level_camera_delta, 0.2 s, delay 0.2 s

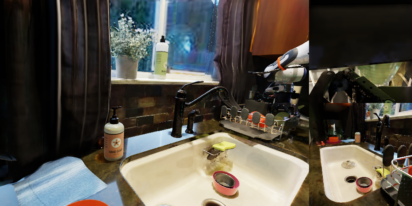R 795 232 884, -4 98 -22, 52 -16 -84, 79. Camera 310, 1 20 98, 100 -7 0

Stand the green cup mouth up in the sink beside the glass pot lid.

R505508510502498502501
